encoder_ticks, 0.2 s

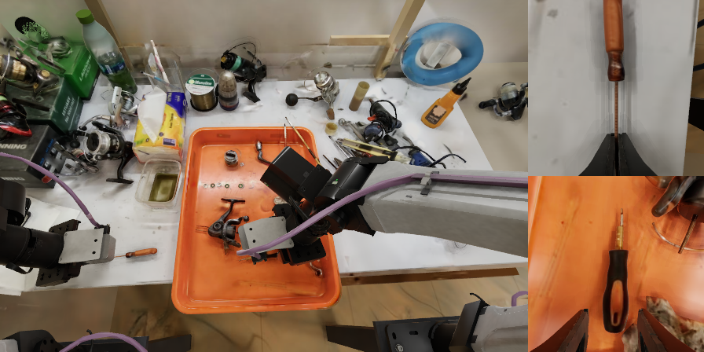R joints 49 98 54 -34 -16 -52, 174 -38 52, -9 32 -94, 97 23 -1, 31. L joints 22 89 32 -42 24 109, 179 312 18, 3 -42 -91, -100 -9 1, 2. Camera 55 13 567, 47 -5 -88, -6 -100 3
2606,3164,2658,1656,1865,1452,31,2304,3055,2415,1568,2316,3288,2

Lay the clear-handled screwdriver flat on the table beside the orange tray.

2606,3164,2658,1656,1865,1452,32,2304,3060,2406,1581,2304,3292,0
